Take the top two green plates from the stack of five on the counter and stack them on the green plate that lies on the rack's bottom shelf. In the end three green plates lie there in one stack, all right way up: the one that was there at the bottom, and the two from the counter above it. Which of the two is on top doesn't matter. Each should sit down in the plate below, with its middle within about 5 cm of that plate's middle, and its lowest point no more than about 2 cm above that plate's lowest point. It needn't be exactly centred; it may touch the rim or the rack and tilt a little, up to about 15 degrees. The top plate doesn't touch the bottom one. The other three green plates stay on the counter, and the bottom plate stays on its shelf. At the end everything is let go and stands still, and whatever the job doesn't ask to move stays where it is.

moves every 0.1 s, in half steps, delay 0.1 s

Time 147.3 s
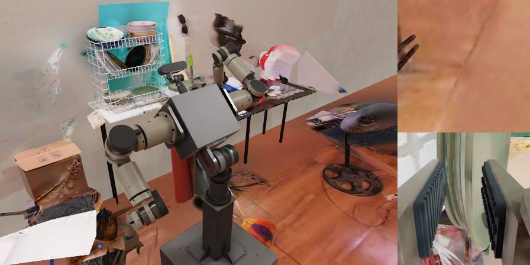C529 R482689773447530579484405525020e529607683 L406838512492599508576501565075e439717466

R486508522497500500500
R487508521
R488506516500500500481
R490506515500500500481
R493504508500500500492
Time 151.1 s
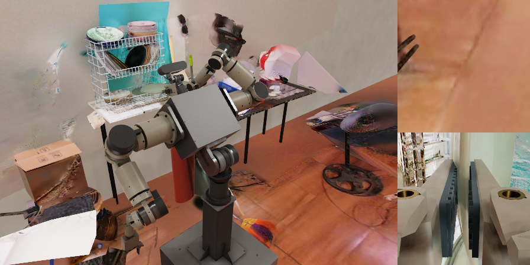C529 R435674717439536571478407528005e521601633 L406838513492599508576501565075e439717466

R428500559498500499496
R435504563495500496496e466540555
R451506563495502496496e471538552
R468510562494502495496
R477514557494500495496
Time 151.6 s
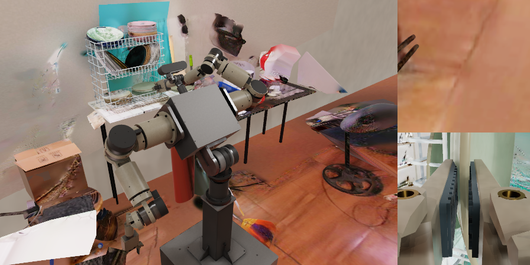C529 R417675734441541569475409532005e511612646 L406838513492599508576501565075e439717466

R481512552495502496496
R488520545495502496496
R490520539498500496496e490532533
R496514523
R500502506
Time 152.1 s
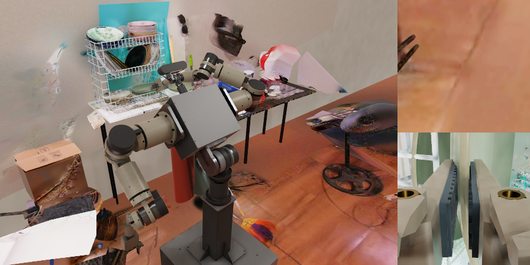C529 R413680746443547568471412537005e506622654 L406838513492599508576501565075e439717466

hold
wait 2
R499504504
R498512509
R499516510
R499514510
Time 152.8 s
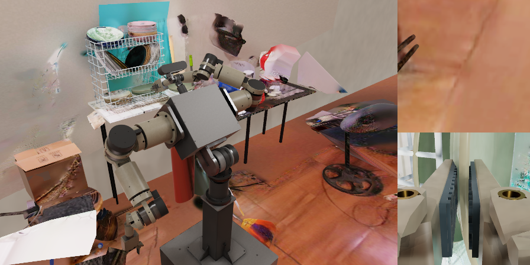C529 R413682748443547568471412537005e506623655 L406838513492599508576501565075e439717466

R501514508500502500496
R501514508
R499508504
hold
hold
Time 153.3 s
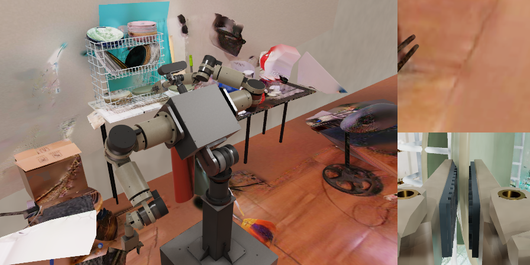C529 R413685749444547568471412537005e505626657 L406838513492599508576501565075e439717466

hold
R500500500498500499520
R500502500498500499520
R500502500500500500514
R501504498
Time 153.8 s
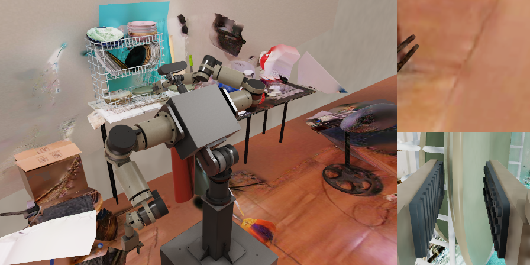C529 R413685750444547568471412537022e505626657 L406838513492599508576501565075e439717466

R512494486
R521482473
R526478470
R532476475
R544476480502502501500
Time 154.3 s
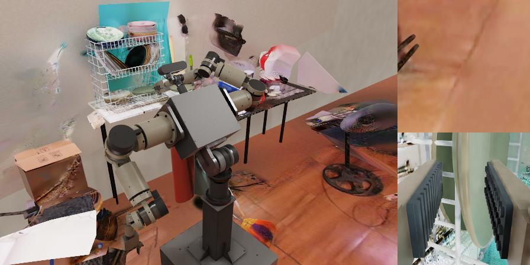C529 R418682744444547568471412537023e509617654 L406838512492599508576501565075e439717466

R554472483
R561470484500504503500
R567468489502506504500e543448490
R538484496e523474491
R509496502
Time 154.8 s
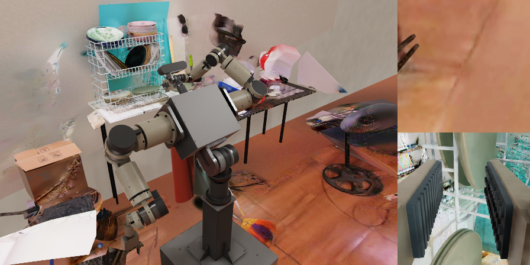C529 R432675740445544571474410536023e519602654 L406838513492599508576501565075e439717466

hold
hold
hold
hold
hold
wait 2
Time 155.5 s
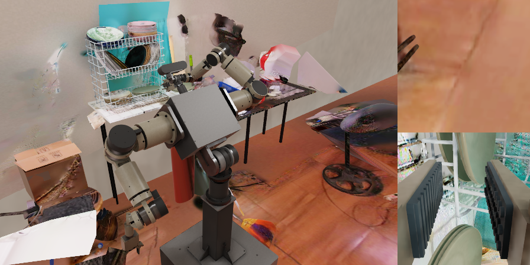C529 R433674740445544571474410536023e520601654 L406838513492599508576501565075e439717466

hold
hold
hold
hold
hold
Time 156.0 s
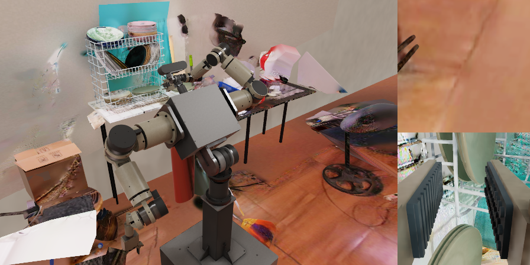C529 R433674740445544571474410536023e520601654 L406838513492599508576501565075e439717466

hold
hold
hold
hold
hold
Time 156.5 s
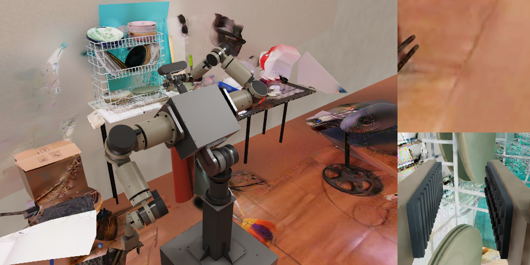C529 R433674740445544571474410536023e520601654 L406838513492599508576501565075e439717466

done
